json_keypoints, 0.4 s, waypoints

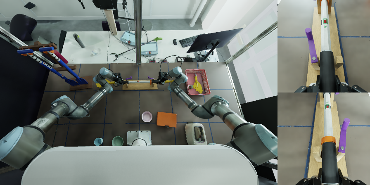R 680 -232 88, 1 51 -86, 100 -1 0, 37. L 678 185 91, 0 -48 -88, -100 0 0, 37. Camera 152 -4 1276, 32 0 -95, -2 -100 -1
{"right": {"points": [678.8, -293.4, 191.4, 651.1, -231.5, 88.3, 708.0, -232.3, 88.3]}, "left": {"points": [678.1, 242.4, 196.2, 649.3, 184.6, 91.1, 706.2, 184.7, 90.9]}}

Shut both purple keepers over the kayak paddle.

{"right": {"points": [679.1, -309.4, 220.7, 640.9, -246.5, 118.5, 717.6, -247.3, 118.1]}, "left": {"points": [678.4, 257.5, 226.1, 640.0, 199.7, 121.2, 716.1, 199.7, 120.9]}}
